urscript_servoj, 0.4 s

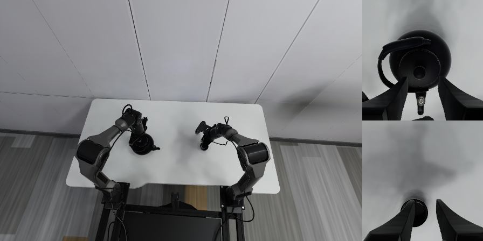R joints 18 98 -47 26 29 -65, 305 -161 79, 20 30 -93, 87 -50 2, 30. L joints -22 95 -62 1 61 -90, 278 199 137, 0 2 -100, 92 -38 0, 43. Camera -158 -24 1092, 50 0 -87, 3 -100 2
servoj([0.3095, 1.7066, -0.8286, 0.4451, 0.5130, -1.1269]) # right
rq_move(179) # right
servoj([-0.3756, 1.6588, -1.0843, 0.0136, 1.0687, -1.5668]) # left
rq_move(144) # left

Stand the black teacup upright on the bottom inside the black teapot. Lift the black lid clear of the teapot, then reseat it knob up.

servoj([0.2570, 1.7385, -0.8301, 0.4278, 0.5576, -1.1704]) # right
rq_move(182) # right
